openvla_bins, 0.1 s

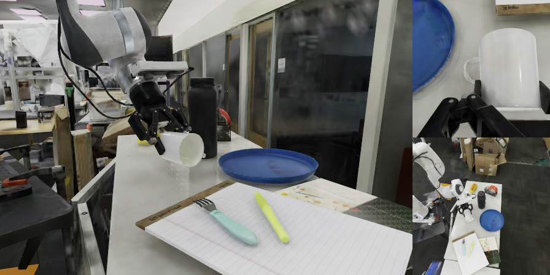R -72 22 652, 49 82 -28, -70 18 -70, 67. Camera 238, 0 -98 -22

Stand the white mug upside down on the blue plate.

128 128 128 128 128 128 77
